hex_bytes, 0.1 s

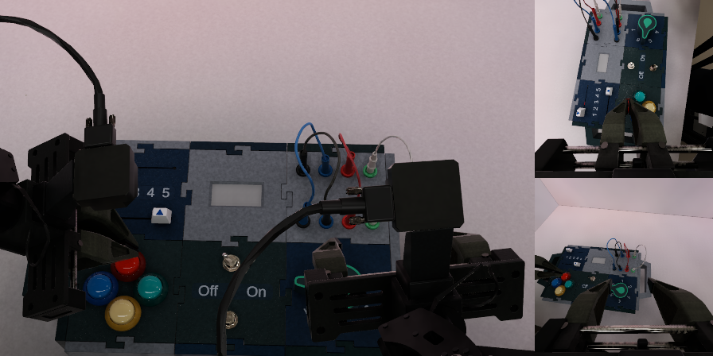R 94 563 213, -8 70 71, 99 0 11, 67. L -129 638 237, 53 85 6, 11 0 -99, 0. Camera 757, 0 90 44, 100 0 0

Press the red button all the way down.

80080080080080080003F8067F9801800800800FFF
